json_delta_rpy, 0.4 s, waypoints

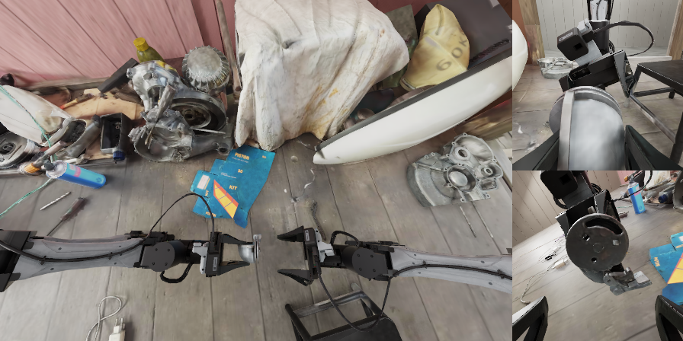R 4 -67 202, 0 100 -8, 91 -3 -42, 86. L 3 35 226, 0 -100 -1, -100 0 0, 45. Camera 59 -1 713, 34 3 -94, 3 -100 -2

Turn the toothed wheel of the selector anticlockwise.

{"right": {"position": {"x": 8.0, "y": 33.8, "z": 18.7}, "rotation": {"roll": 2.3, "pitch": 10.7, "yaw": 0.0}, "grip": 0.94}, "left": {"position": {"x": 0.0, "y": 0.0, "z": 0.1}, "grip": 0.00}}
